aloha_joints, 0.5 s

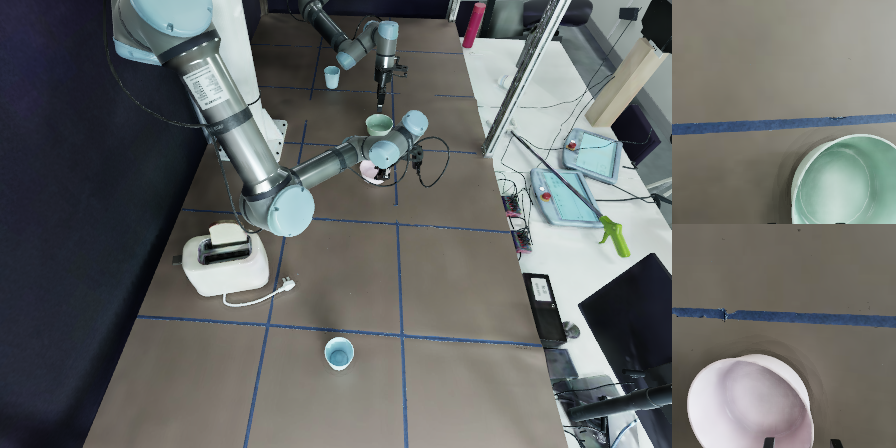R joints 49 -57 81 -78 142 52, 521 -231 82, -26 24 -94, -2 -97 -24, 40. L joints -43 -126 -83 -114 -126 -65, 531 157 83, -1 -24 -97, -2 -97 24, 40. Camera 418 -1135 1015, -3 58 -82, 100 6 1
[-0.748, -2.194, -1.447, -1.987, -2.194, -1.133, 0.46, 0.856, -1.001, 1.407, -1.362, 2.471, 0.899, 0.45]

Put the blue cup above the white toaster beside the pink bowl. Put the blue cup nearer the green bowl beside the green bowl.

[-0.756, -2.191, -1.466, -1.967, -2.199, -1.128, 0.45, 0.866, -1.004, 1.426, -1.387, 2.476, 0.889, 0.46]
